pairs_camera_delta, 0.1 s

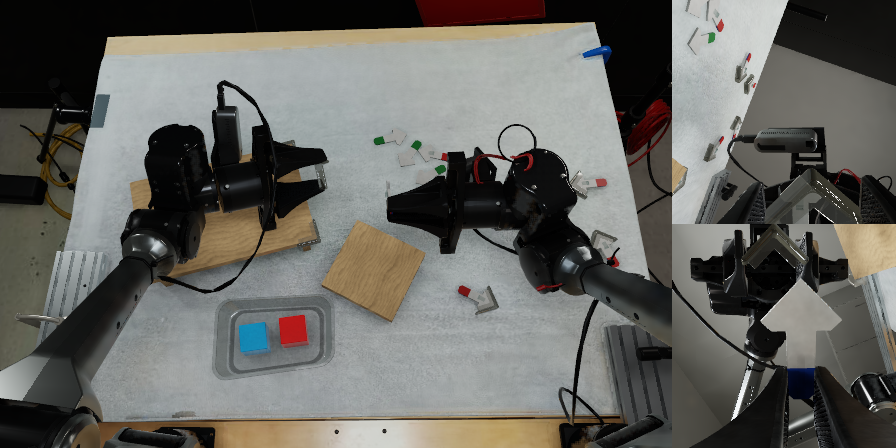R 75 -18 696, -100 5 5, 7 68 73, 12. L -27 -67 730, 94 -21 26, 4 -71 -70, 44. Camera 837, -2 -36 -93

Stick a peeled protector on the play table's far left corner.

R: position x=+6 y=-8 z=+31 rotation rx=-3.5 ry=+11.3 rz=+6.0 grip=-12 | L: position x=-29 y=+7 z=+5 rotation rx=-4.5 ry=-8.4 rz=+1.8 grip=-44
